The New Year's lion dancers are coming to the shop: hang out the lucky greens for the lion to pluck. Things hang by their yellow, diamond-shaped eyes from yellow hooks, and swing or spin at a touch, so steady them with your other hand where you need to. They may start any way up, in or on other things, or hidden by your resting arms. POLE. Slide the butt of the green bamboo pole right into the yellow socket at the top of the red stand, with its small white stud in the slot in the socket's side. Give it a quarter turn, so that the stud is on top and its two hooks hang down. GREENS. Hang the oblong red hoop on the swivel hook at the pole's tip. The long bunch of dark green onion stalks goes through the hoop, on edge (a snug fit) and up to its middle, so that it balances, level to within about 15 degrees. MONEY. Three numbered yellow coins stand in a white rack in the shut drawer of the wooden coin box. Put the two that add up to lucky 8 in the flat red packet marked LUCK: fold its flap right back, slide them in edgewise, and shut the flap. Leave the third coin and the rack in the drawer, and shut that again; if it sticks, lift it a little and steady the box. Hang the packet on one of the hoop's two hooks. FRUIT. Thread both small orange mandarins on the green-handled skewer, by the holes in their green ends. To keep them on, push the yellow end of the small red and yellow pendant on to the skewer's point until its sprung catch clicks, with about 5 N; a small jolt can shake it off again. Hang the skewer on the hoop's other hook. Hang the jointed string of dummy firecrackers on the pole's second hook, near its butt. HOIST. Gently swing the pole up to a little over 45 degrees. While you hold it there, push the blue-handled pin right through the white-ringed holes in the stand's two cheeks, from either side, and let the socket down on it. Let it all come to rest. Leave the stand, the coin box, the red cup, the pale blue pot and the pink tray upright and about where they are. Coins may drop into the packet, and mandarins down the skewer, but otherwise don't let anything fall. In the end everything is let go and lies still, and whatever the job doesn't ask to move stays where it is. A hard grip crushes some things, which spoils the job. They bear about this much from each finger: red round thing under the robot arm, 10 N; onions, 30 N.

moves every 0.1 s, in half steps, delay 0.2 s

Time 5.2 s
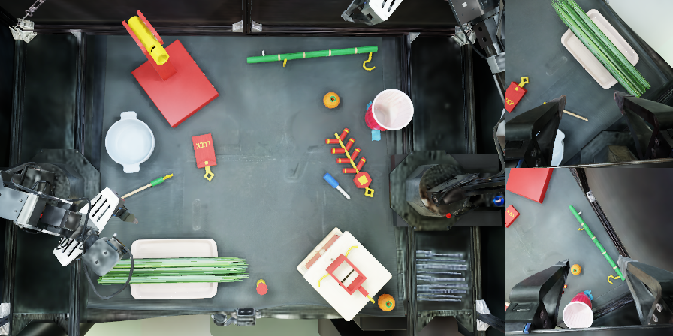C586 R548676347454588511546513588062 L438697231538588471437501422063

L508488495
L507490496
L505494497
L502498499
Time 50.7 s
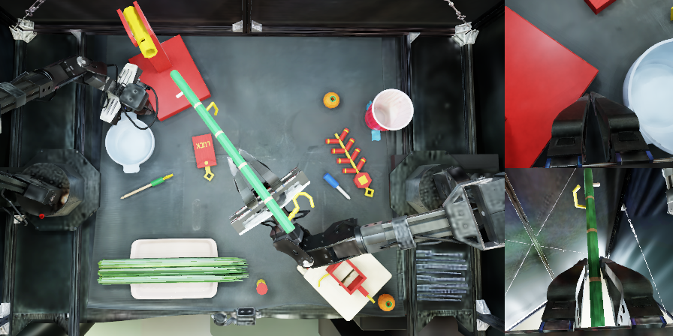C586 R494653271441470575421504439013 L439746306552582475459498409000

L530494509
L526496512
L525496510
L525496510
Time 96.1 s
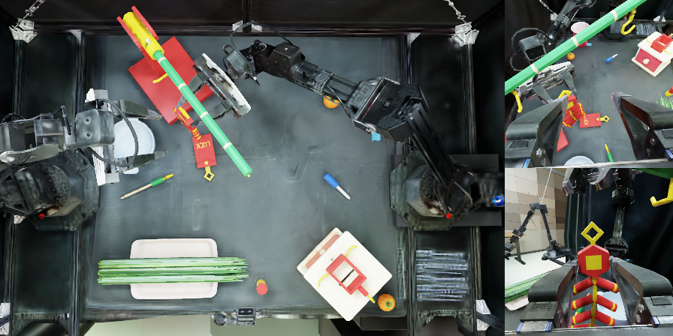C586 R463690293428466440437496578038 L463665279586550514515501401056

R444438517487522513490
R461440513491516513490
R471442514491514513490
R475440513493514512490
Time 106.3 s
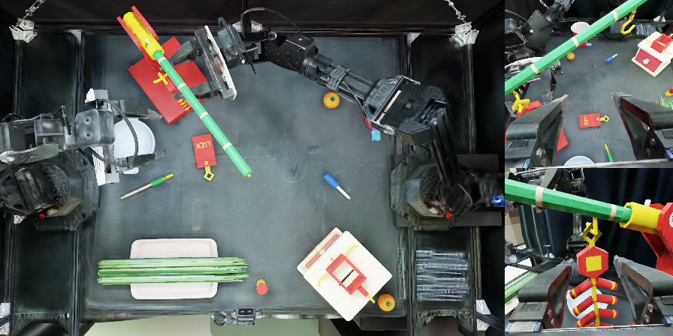C586 R460683307411481459458501591051 L463665279586550514515501401056

hold
hold
hold
hold
hold
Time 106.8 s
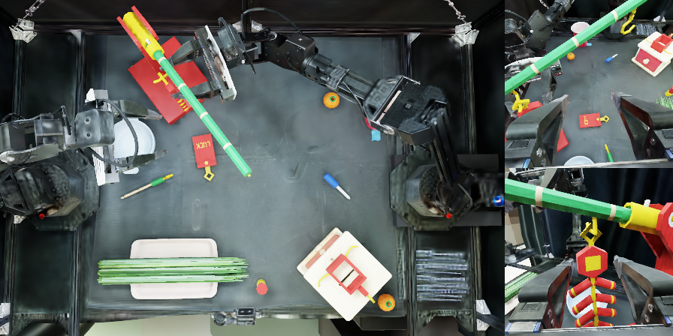C586 R460683307411481459458501591051 L463665279586550514515501401056

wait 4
R521506510
R543512522
R565510516509496499483
R580508510516494499483
R557504504512494500490
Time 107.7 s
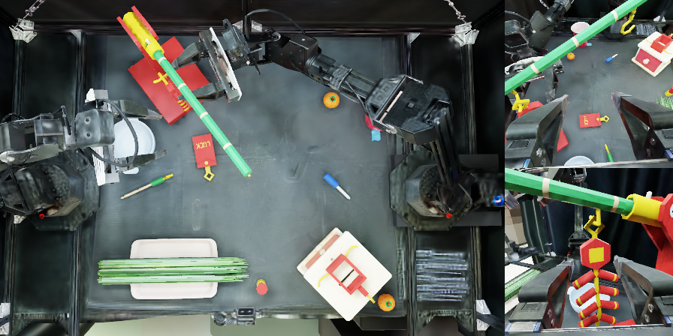C586 R465686308411482457456501590044 L463665279586550514515501401056

R547506477518490498500
R548510453528486496500
R537506455523488495500
R539506454526488495500
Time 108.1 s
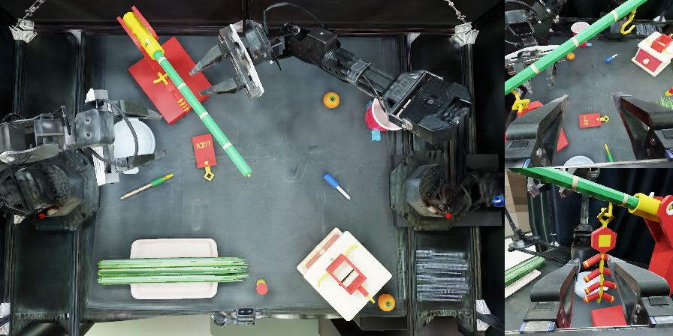C586 R475687305414489451452490587035 L463665279586550514515501401056

R545512445530484495500
R539510456523486495500
R541512452525486494500
R545516445529484493500
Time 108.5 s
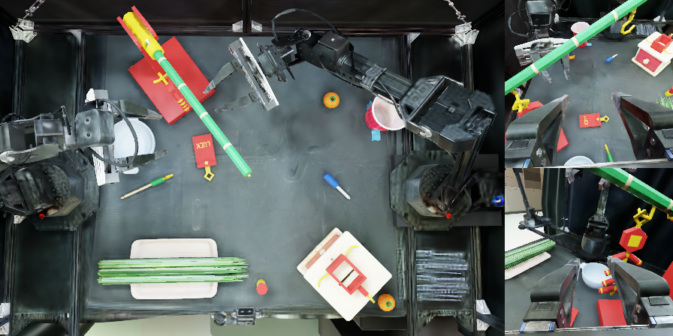C586 R483688296418501443444477580035 L463665279586550514515501401056

R536512453523488495500
R537514450525486494500
R545518445529484493500
R535516454523488495500
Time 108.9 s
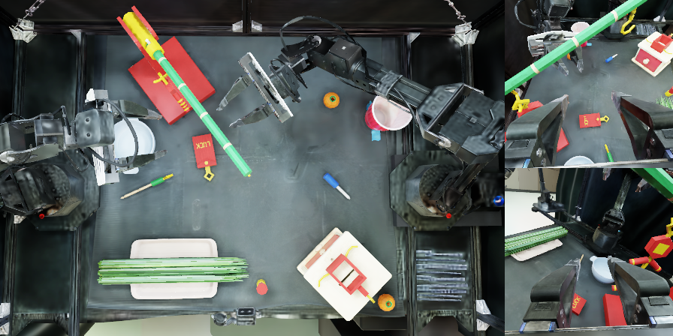C586 R491689288423513438437465570035 L463665279586550514515501401056

R537516450525488494500
R545520445528486492500
R536516456523488495500
R538520452525486494500
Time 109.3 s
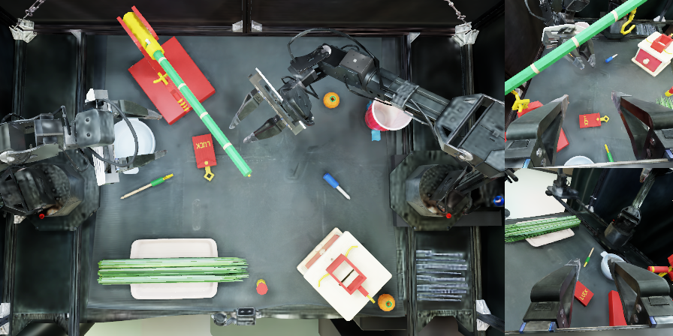C586 R497691280428524435432457560035 L463665279586550514515501401056

R545526448528484492500
R536520456522488493500
R536522453523488492500
R543524449528486492500
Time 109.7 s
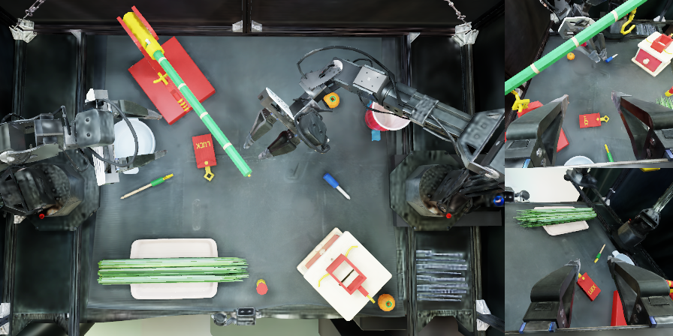C586 R504692272434536434427449546035 L463665279586550514515501401056

R534520457523488492500
R536522453523486492500
R545526448528486492500
R536524456521488492500
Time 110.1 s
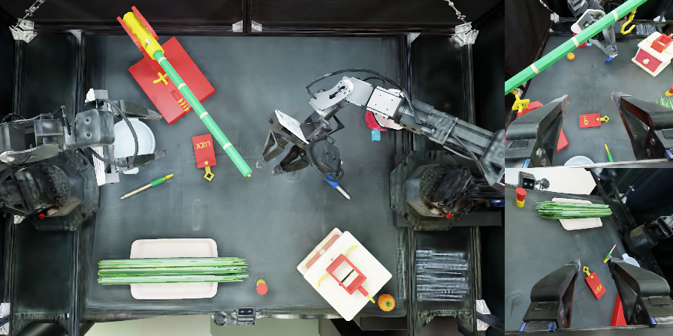C586 R511693264440548437423445531035 L463665279586550514515501401056

R536524453522488490500
R544528450529488489500
R535524458522490490500
R536526456522488490500
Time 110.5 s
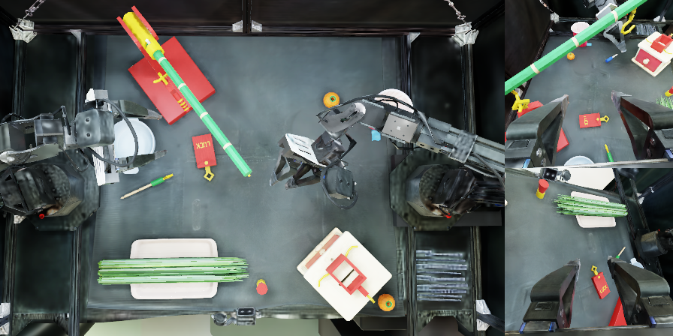C586 R520695254447562442419443513035 L463665279586550514515501401056

R542528454527488490500
R533526460522490490500
R536524453525488491500
R543528451529488489500
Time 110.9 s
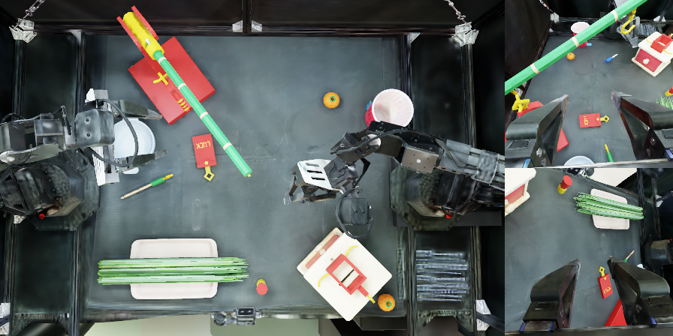C586 R527696246453572449417444498035 L463665279586550514515501401056

R532526458522488490500
R534528457525488491500
R540530455530488491500
R534526457525488491500
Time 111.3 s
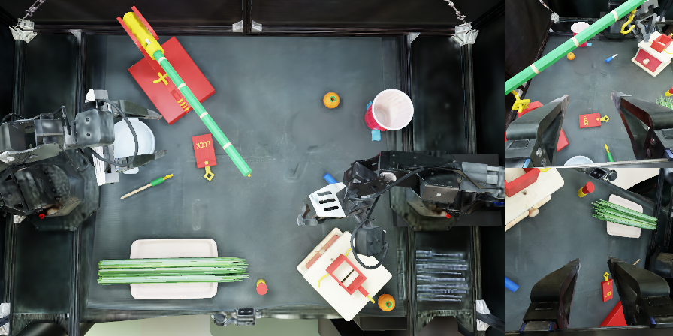C586 R533698239458579456416447486035 L463665279586550514515501401056

R536526456528486492500
R539528456532488491500
R530524457526488493500
R533526455528486492500
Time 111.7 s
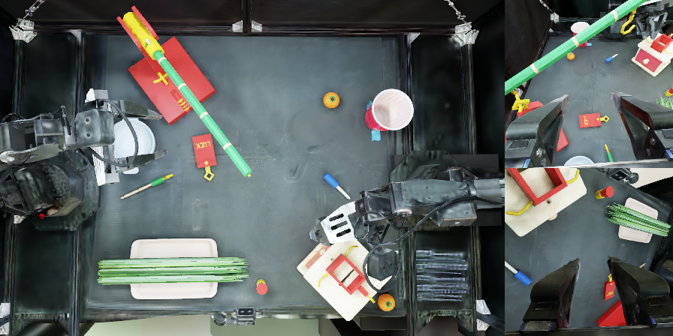C586 R541700231463587467416454471035 L463665279586550514515501401056

R537528455532486491500
R531522456526486493500
R532520453529484493500
R532520453533486493500
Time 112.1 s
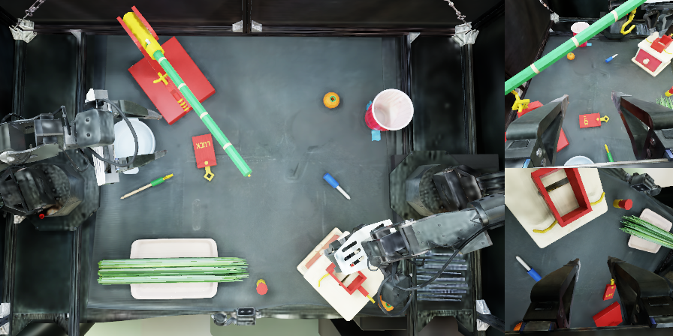C586 R549702222469592478418462457035 L463665279586550514515501401056

R525516453527486494500
R527514449528486496500
R529514448533488496500
R525514451528486496500
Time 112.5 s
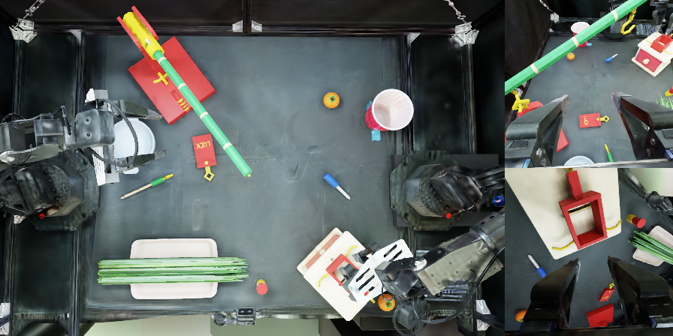C586 R556704215473596493421474445035 L463665279586550514515501401056

R525514453527486497500
R522514457527490497500
R523514454527488497500
R514512463521492499500
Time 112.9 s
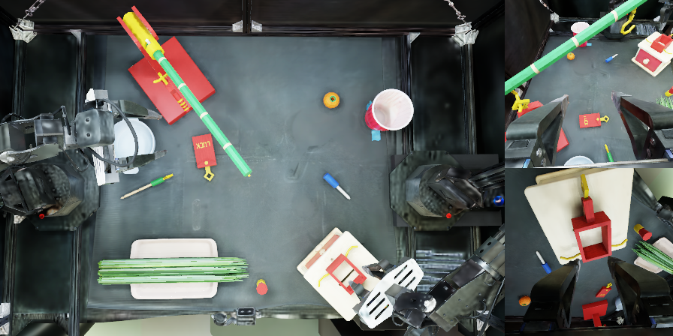C586 R562705209476597504424484437035 L463665279586550514515501401056

R509510470516494499500
R508510471516494499500
R509510473514494500500
R505510475512496500500
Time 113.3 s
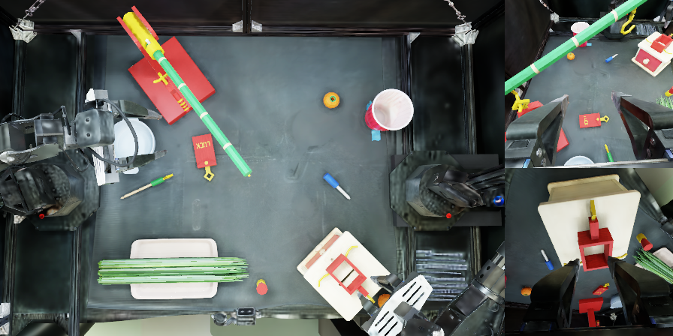C586 R566706204477597513427492432035 L463665279586550514515501401056

R503510479512496500500
R501510480512496500500
R502510477510496501500
R503510479510496501500
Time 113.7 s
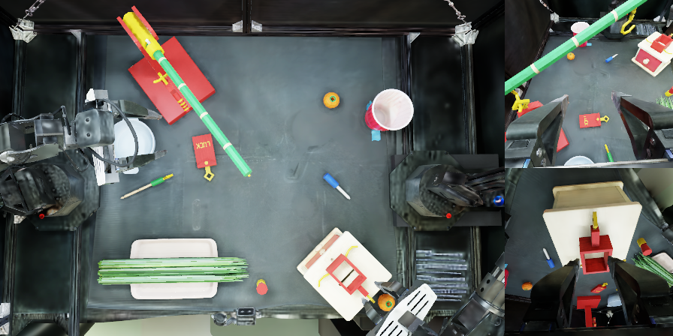C586 R568707201478596517429496430035 L463665279586550514515501401056

R500508481507498500500
R496506486506498501500
R494508490
R492508491
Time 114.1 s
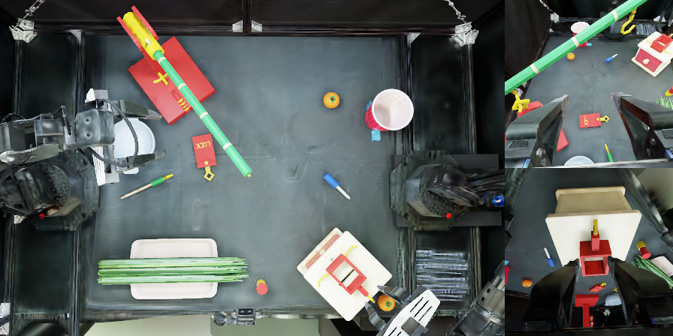C586 R569707200478596519430498428035 L463665279586550514515501401056

R492508491
R492508491
R496504493
R497504495
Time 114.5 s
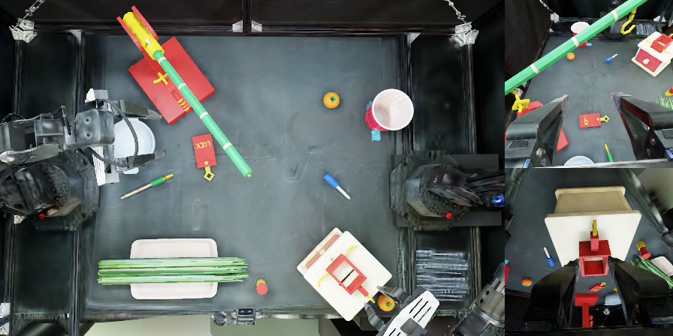C586 R569707199477595520430499428035 L463665279586550514515501401056

R498502497
hold
hold
hold
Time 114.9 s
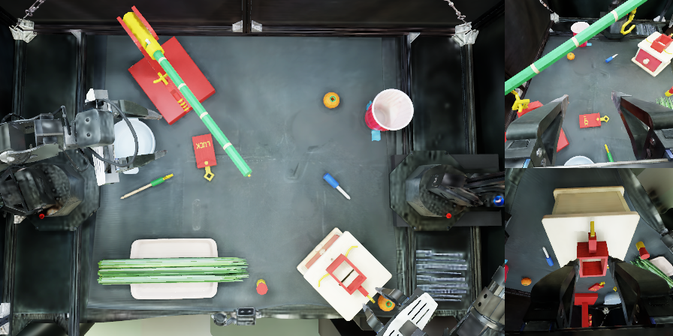C586 R568708199477595521431499428035 L463665279586550514515501401056

R495522503
R492538505502502499500
R493542512
R492542517
R493538519
R495534518
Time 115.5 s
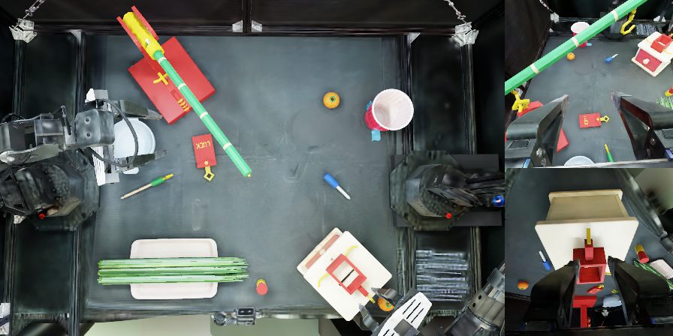C586 R567713198477595520431498428035 L463665279586550514515501401056

R496530517
R496526517
R498524515
R496524517
